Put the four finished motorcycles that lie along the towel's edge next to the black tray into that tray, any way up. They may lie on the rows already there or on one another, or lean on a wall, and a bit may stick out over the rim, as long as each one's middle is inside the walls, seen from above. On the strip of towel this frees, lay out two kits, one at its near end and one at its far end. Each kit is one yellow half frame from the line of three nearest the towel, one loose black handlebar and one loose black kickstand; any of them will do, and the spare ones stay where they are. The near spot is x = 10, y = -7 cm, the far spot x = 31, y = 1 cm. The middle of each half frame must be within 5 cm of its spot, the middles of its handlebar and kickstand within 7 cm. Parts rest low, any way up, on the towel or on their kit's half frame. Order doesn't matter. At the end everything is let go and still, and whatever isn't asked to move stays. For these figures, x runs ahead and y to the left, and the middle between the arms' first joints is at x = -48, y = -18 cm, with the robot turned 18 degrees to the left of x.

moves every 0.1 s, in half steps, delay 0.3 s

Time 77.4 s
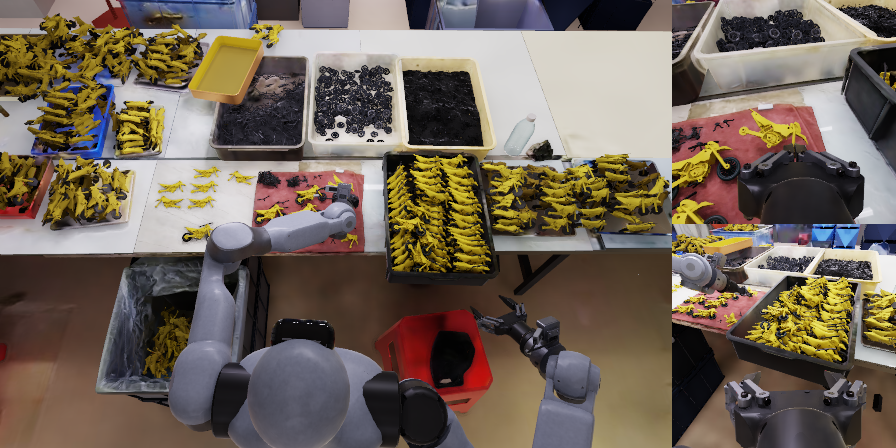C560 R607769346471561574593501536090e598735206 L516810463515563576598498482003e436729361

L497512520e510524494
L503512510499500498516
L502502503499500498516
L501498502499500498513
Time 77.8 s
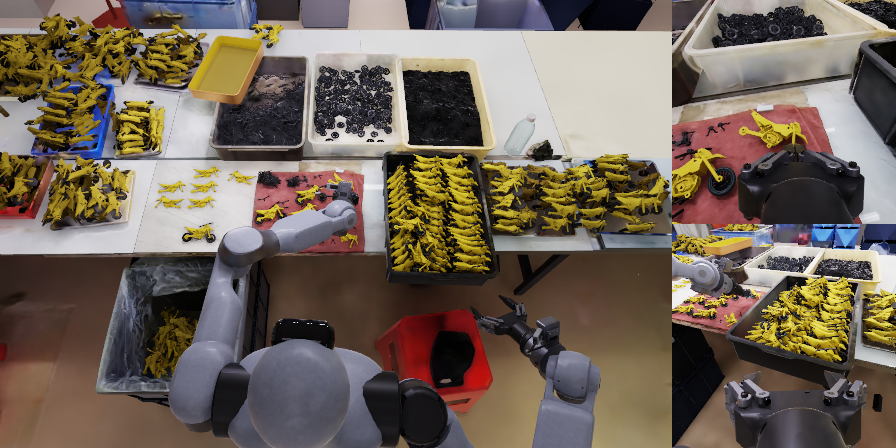C560 R607769346471561574593501536090e598735206 L516816468514563576598499482003e441733360

L502500499500500500505
hold
hold
hold
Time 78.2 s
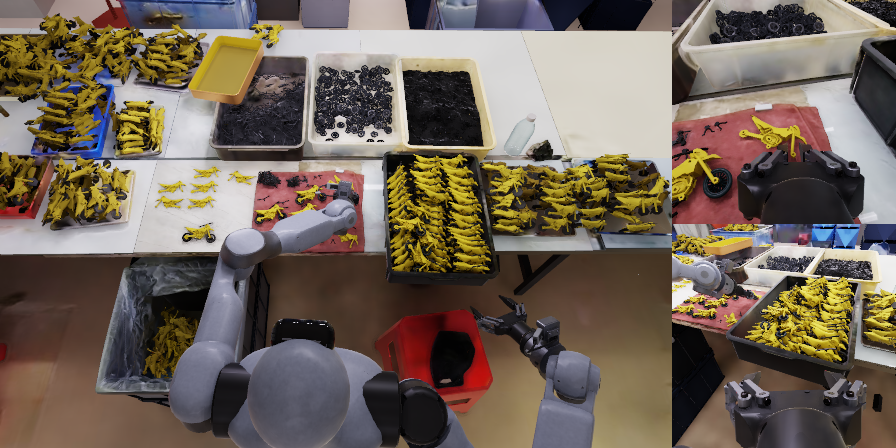C560 R607769346471561574593501536090e598735206 L516816468515563576598499482017e442734360

L497482483
L495464466
L497434446499502498508
L498416432501502497508
L505440456501502497505
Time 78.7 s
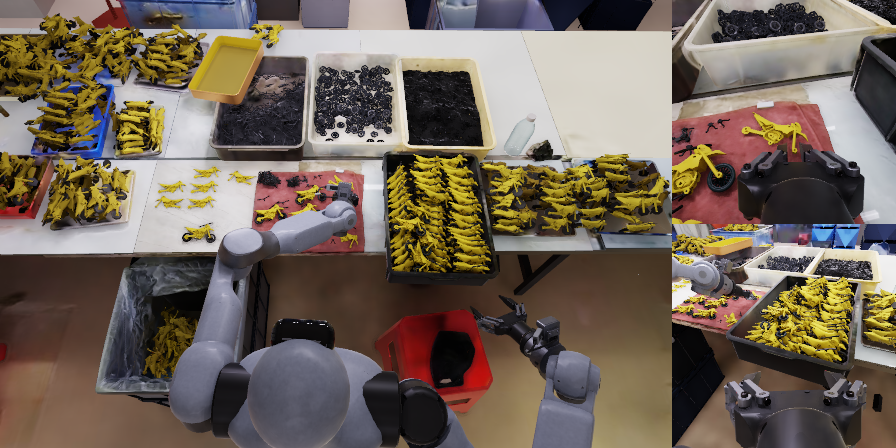C560 R607769346471561574593501536090e598735206 L514814464513564576599500483018e438733360

L512478481e485500497
L505496497e496508498
hold
hold
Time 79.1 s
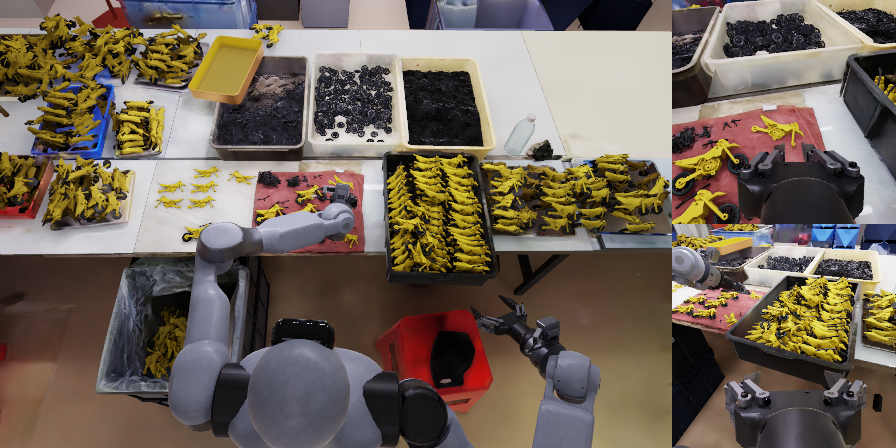C560 R607769346471561574593501536090e598735206 L514803456514564576598499482025e429728360

hold
L496498505502502499500e495498498
L487494517504506500500e486492499
L469490531505510502500e474484499
L451484544507512505500e462474498
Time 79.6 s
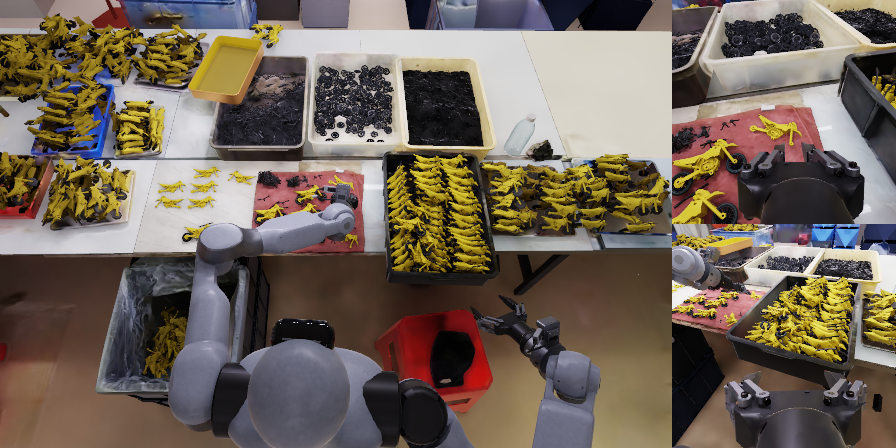C560 R607769346471561574593501536090e598735206 L514804456515564576598498482025e428728360

L435480551510516506500e451468495
L419480553508520507500e442462491
L401484549507522508500e433458487
L389486543504522507500e431456484
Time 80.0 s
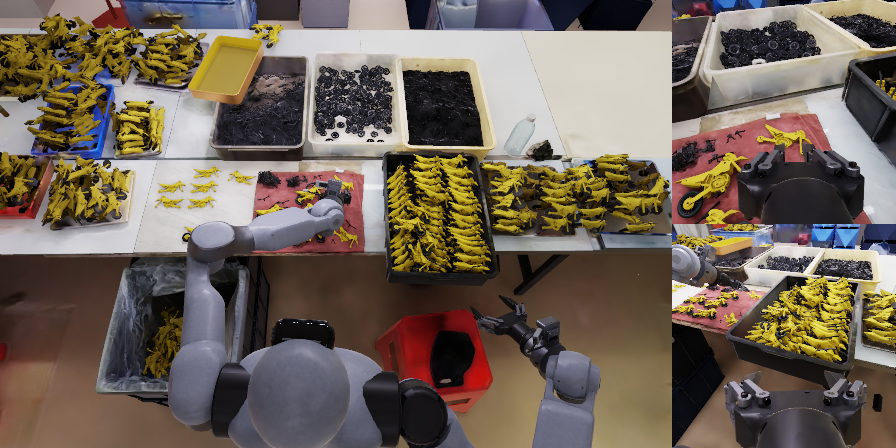C560 R607769346471561574593501536090e598735206 L507801463522560577596500472025e421724359

L376492529500522509500e428454479
L366496514497522511500e428454474
L361500498493520511500e429456469
L356506485490518510500e432460465
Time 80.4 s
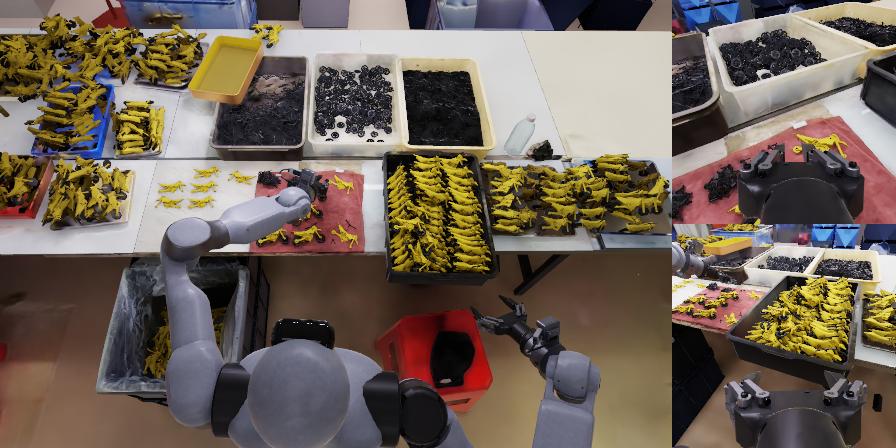C560 R607769346471561574593501536090e598735206 L487799470533560573589505455025e408716356

L360508472486518508500e435462463
L364512460483514507500e441466460
L373510455484510504500e446472462
L393508453485510502500e455476466
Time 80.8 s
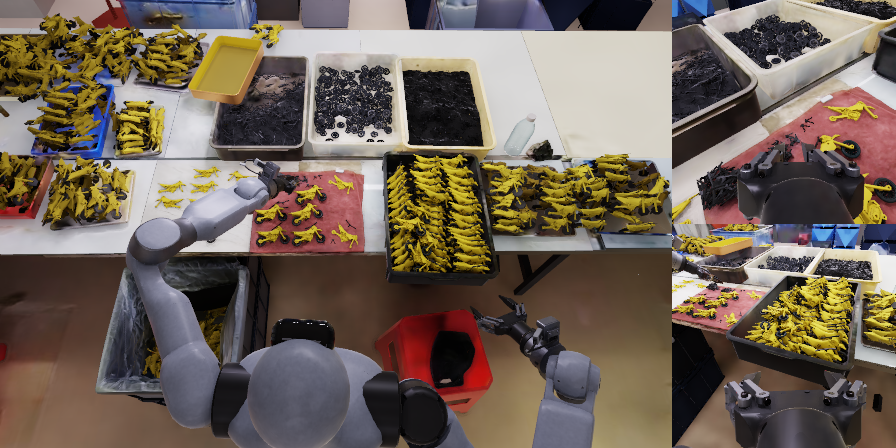C560 R607769346471561574593501536090e598735206 L461801466541567562581505441025e394709350

L411508456488508502500e464482470
L433504467490504503500e474486478
L460502479494502501500e486490487
L484498493e494494494
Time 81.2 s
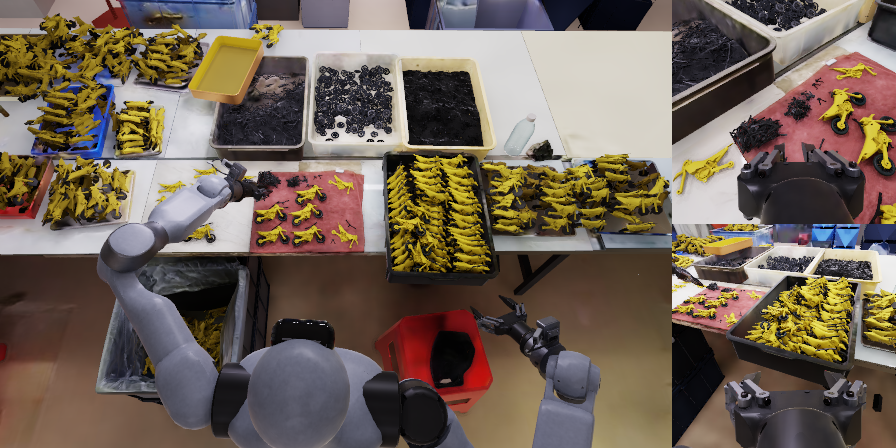C560 R607769346471561574593501536090e598735206 L442803457544574552576500435025e386705344

L495498498
hold
L498496501
L499496503
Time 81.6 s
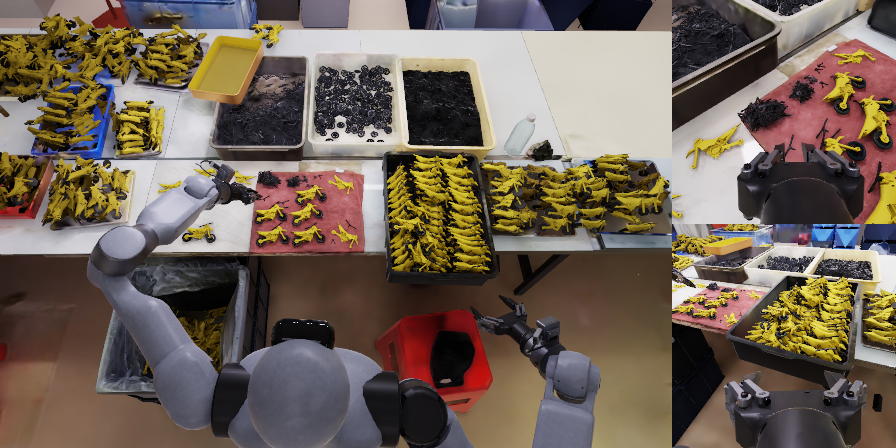C560 R607769346471561574593501536090e598735206 L435804453544576548575498434025e383703341

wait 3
L508524514
L518552524
L517546513
L514538513
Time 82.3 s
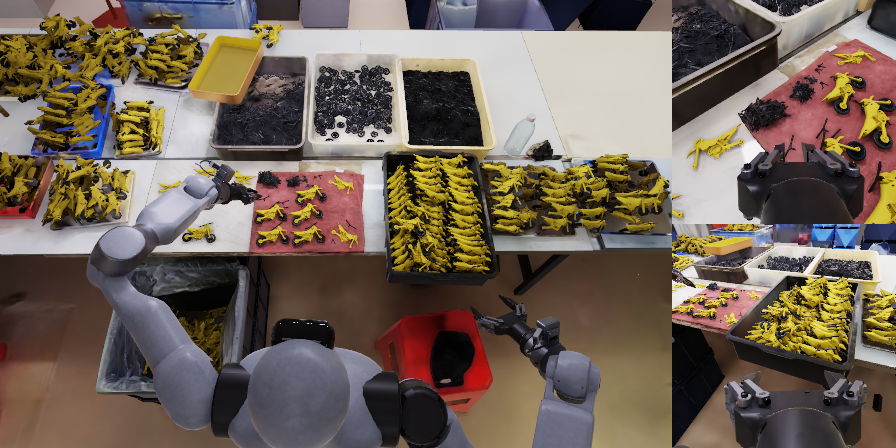C560 R607769346471561574593501536090e598735206 L434804455544576549575499434025e384704342

L517538525
L515542510
L503532494
L494514494500500500476
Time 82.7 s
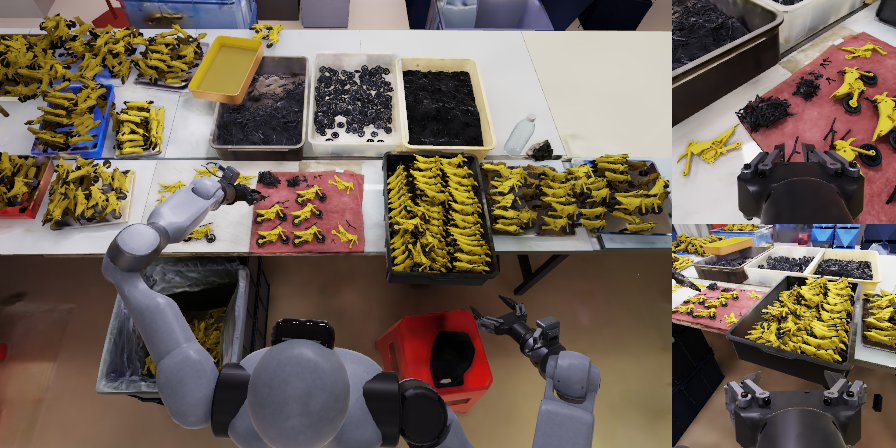C560 R607769346471561574593501536090e598735206 L437812458543576548575499434025e388708345

L497510495500500500476
L500508496498500501485
L501506497
L501506497
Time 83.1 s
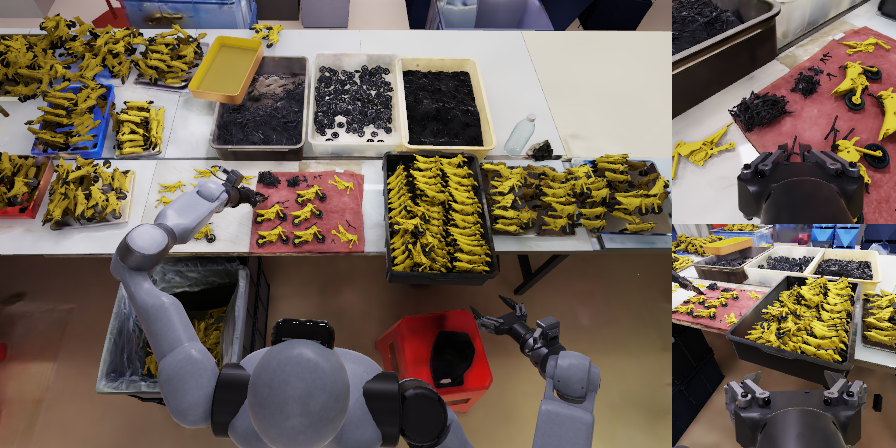C560 R607769346471561574593501536090e598735206 L439816459544576548575499434010e390711347

L500506496
L501486502
L504466507
L506434506
L504416502
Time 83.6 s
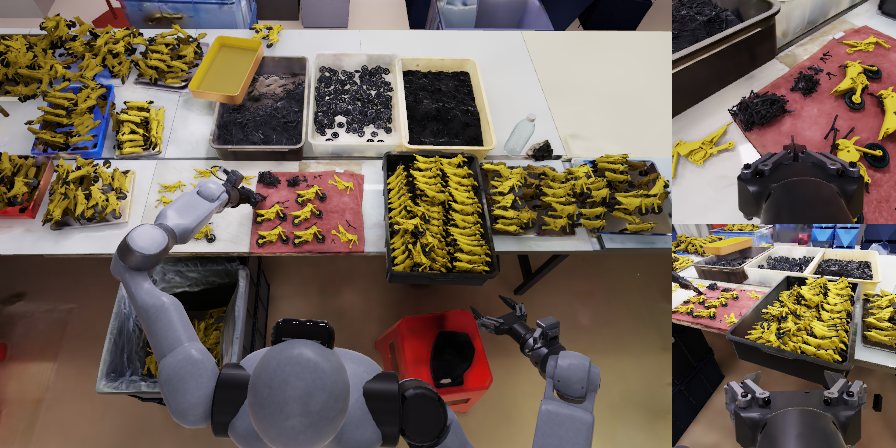C560 R607769346471561574593501536090e598735206 L438816458543576548575499434003e390710347

L503442501
L503480501
L504504495
L501504497
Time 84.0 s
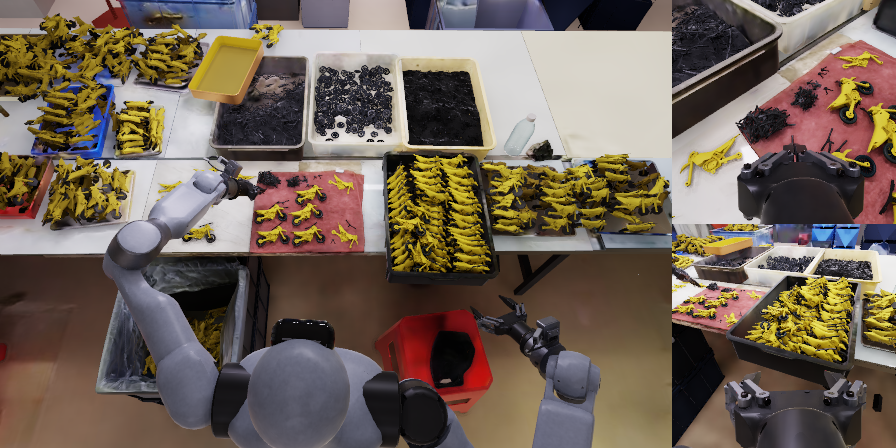C560 R607769346471561574593501536090e598735206 L439804460543576548575499434003e389705346

L501504497
L501504497
L501504497
L501504497
L501504497
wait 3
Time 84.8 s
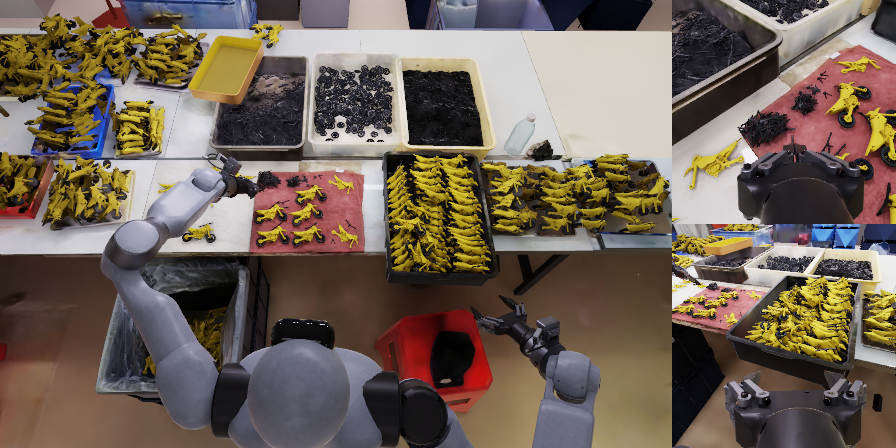C560 R607769346471561574593501536090e598735206 L439803460544576548575499434003e389705346

hold
L541508504505506497498e506514506
L645520508518516487498e526544522
L768524497532524475498e550580536
L704518483520518479498e537558525
L712500465518514471498e541568520
L716468476527506462498e543582515
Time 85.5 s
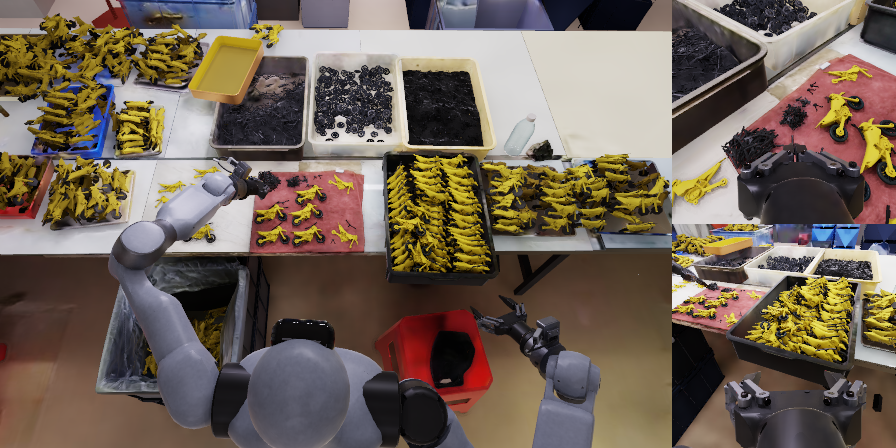C560 R607769346471561574593501536090e598735206 L456805462550569553571503429003e391710348

L713476450516510463498e545576514
L593490470505504484498e521536504
L509490504
L497492506
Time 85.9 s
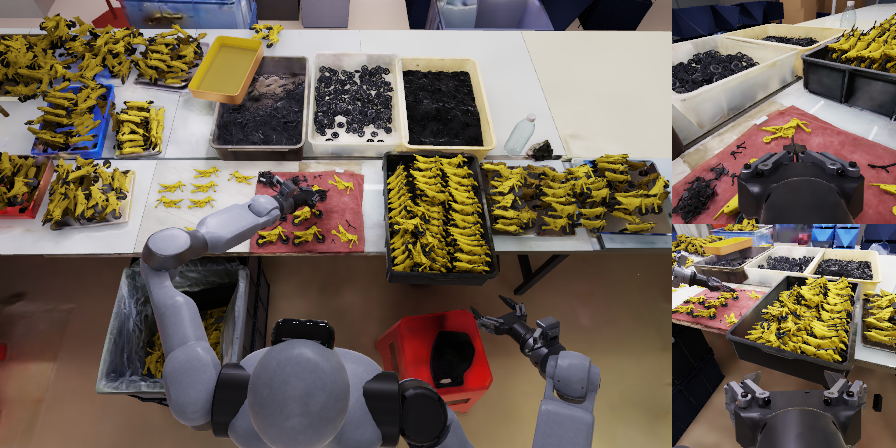C560 R607769346471561574593501536090e598735206 L506805454570545556563499422003e400724352

L498494504
L498494504
L499494503
L500494504
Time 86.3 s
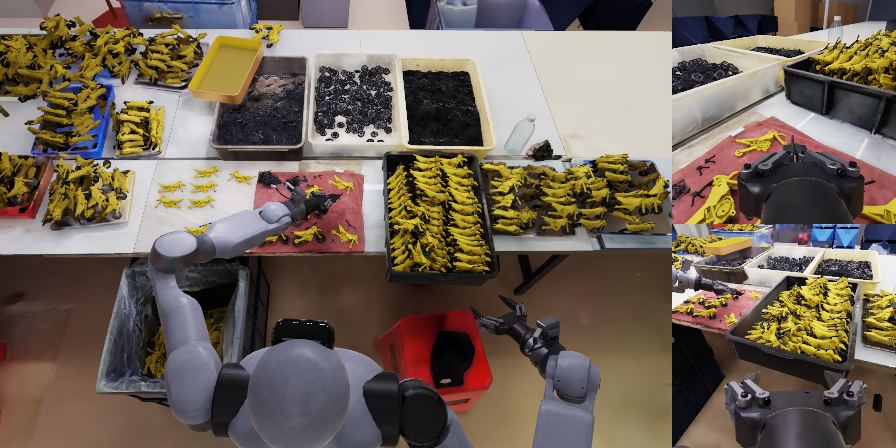C560 R607769346471561574593501536090e598735206 L507804454570544557564499423003e402728353

L500494504
L501496502
hold
L499496503
L499496503
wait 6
L519516517
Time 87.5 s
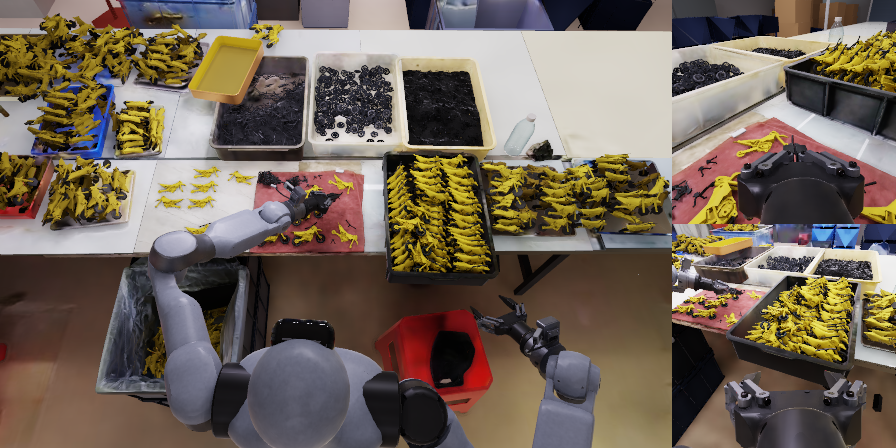C560 R607769346471561574593501536090e598735206 L507803454570543557564499423003e404728353

L539532533
L535530521
L530532524
L532536537
L531528522
L518520515
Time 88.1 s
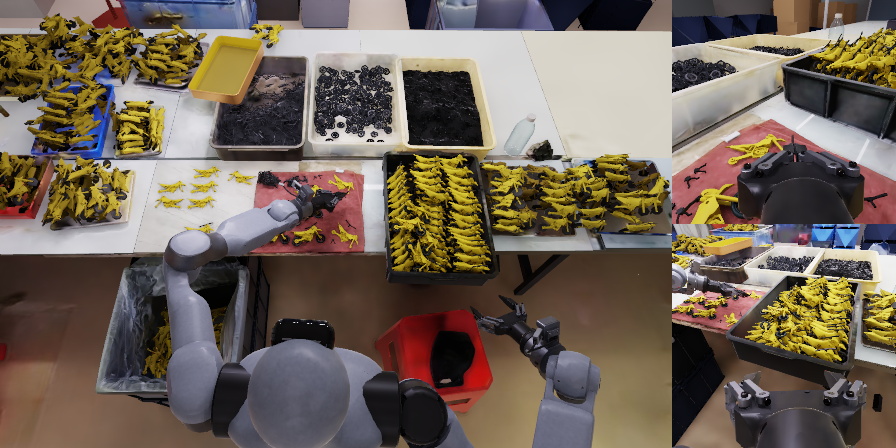C560 R607769346471561574593501536090e598735206 L513808460569543557564499423003e411732356

L513518518
L517514509499500498517
L507510501499500498517
L498504501500500500514
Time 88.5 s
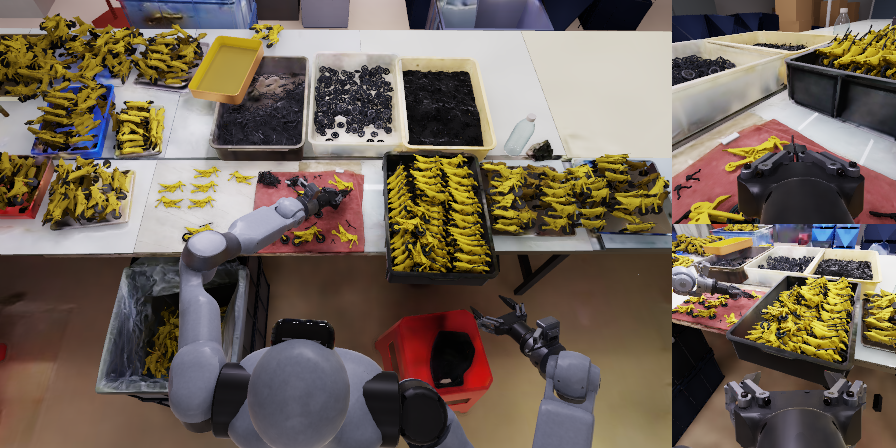C560 R607769346471561574593501536090e598735206 L518812464570543557564499423003e419735357

hold
L502504499
L501504497
L502504496
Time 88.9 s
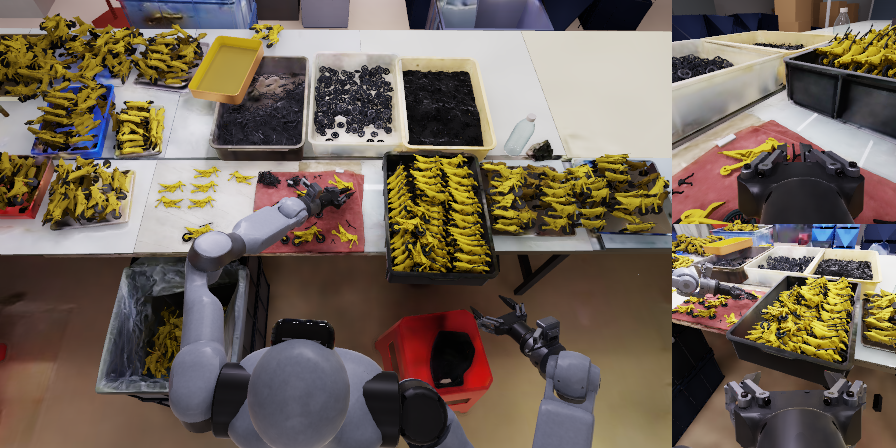C560 R607769346471561574593501536090e598735206 L519813465570543557564499423018e421736357

L481486479
L458468459
L444452449500500500511
L447448438500502500511
